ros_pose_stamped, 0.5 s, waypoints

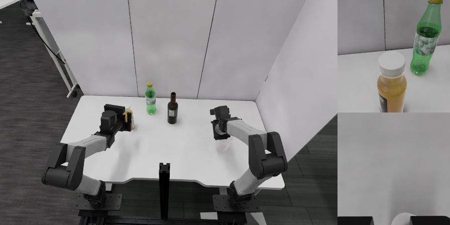R 313 -271 78, 50 -8 -86, 4 -99 11, 8. L 377 236 131, 92 -18 -36, -19 -98 1, 74. Camera -290 5 968, 66 -1 -75, 1 -100 2
right_pose: {position: {x: 0.3128, y: -0.2706, z: 0.0780}, orientation: {x: 0.964, y: 0.032, z: 0.260, w: 0.050}}
right_gripper: {position: 0.0085}
left_pose: {position: {x: 0.3773, y: 0.2358, z: 0.1312}, orientation: {x: 0.822, y: -0.074, z: 0.562, w: 0.057}}
left_gripper: {position: 0.0740}

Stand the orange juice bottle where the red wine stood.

right_pose: {position: {x: 0.3257, y: -0.2678, z: 0.1024}, orientation: {x: 0.956, y: 0.029, z: 0.288, w: 0.045}}
right_gripper: {position: 0.0000}
left_pose: {position: {x: 0.3774, y: 0.2387, z: 0.1294}, orientation: {x: 0.824, y: -0.072, z: 0.560, w: 0.048}}
